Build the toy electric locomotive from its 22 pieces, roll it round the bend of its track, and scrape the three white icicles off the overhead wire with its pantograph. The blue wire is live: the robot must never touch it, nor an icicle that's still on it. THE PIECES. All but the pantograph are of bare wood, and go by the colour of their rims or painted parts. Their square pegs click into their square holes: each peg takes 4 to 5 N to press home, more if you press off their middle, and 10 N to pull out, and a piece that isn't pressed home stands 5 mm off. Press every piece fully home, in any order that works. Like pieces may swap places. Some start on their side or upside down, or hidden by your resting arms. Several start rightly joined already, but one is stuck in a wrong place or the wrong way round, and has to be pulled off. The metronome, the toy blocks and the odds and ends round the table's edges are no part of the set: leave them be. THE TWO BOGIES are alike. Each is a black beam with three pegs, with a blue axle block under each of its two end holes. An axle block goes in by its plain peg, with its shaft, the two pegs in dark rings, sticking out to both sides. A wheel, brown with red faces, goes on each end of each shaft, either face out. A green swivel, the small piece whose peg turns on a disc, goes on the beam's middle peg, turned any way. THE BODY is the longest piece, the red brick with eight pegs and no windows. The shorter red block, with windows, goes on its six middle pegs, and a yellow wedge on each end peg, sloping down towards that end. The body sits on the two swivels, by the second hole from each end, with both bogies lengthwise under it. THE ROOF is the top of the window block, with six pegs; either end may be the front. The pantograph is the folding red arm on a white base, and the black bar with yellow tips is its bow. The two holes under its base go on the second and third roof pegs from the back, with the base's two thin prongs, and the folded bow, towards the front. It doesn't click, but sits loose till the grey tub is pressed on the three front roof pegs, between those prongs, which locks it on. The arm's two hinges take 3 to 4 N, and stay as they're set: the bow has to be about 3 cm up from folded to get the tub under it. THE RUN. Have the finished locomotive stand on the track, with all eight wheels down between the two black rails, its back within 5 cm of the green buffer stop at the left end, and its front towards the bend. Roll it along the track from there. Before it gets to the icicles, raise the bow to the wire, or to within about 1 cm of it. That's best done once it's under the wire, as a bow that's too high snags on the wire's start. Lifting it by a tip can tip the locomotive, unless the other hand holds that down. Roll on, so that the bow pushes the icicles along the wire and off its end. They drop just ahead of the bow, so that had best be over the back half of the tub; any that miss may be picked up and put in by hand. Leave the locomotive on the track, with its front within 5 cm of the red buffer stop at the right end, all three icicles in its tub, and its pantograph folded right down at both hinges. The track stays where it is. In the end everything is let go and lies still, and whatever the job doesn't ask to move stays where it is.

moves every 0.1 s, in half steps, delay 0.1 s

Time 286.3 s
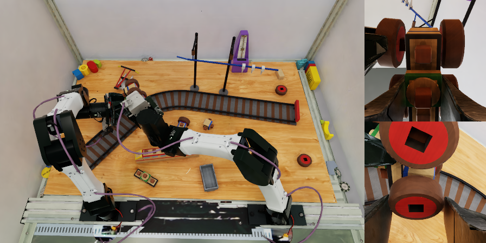C560 R458688380465525590584466542051 L449690386592530525468522592031

R486486497500498509490 L503496499
R486486497501498512490 L503496499
R486486497499498511490 L502496501
R486486497501500512490 L502496501
R487486498501500512490 L503496499
R486486497501500512490 L503496499
R486486497501500512490 L502496501
R486486497499500511490 L502496501
R486486497499498511490 L500494500
R486486497499498511490 L503496499
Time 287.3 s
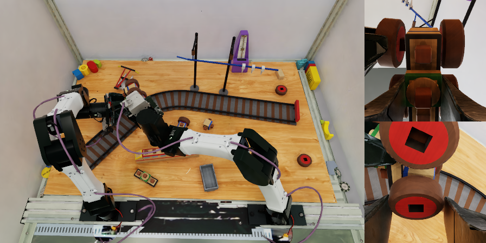C560 R458688380465525590584466542051 L449690386592530525468522592031

R486486497502498510490 L500496500
R486486497502500510490 L500496500
R486486497502500510490 L500496500
R486486497502500510490 L500494500
R486486497502498510490 L500494500
R487486500501498512490 L500496500
R488486501502498510490 L500496500
R487486500502498510490 L500496500
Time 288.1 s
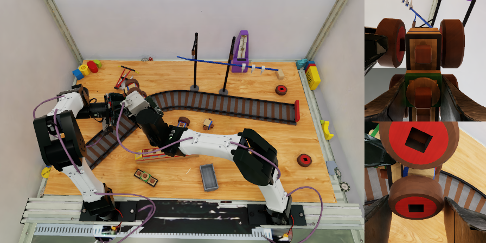C560 R458688380466525591584466541051 L449690386592530525468522592031

R487486498502498510490 L500496500
R489488499498504508490 L500496500
R491488500496508507490 L500496500
R492490503496512505490 L500496500
R496492503494514504490 L502496501
R498494504492514503490 L500496500
R501494503492516503490
